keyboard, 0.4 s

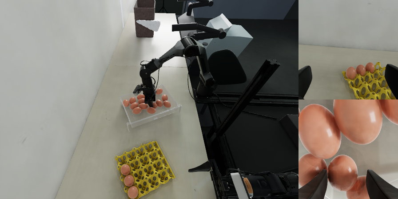R 20 686 587, 20 96 -17, 29 11 95, 49. L 149 512 83, -99 12 -3, -4 -5 100, 98. Camera 736, 0 75 67, 100 0 0

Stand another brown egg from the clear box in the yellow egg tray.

R> d1 f8 s2 l1 x15
